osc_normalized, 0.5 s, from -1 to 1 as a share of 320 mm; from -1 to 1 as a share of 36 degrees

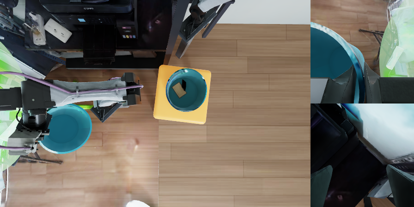R 271 -253 853, 83 1 -56, 1 -100 1, 87. L 26 526 843, -37 79 -48, 70 58 42, 11. Camera -178 173 1404, 1 -2 -100, -69 -72 1

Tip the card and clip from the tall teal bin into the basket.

[0.000, 0.000, 0.000, 0.000, 0.000, 0.000, -1.00, -0.352, 0.136, -0.255, -0.066, 0.083, 0.633, 1.00]
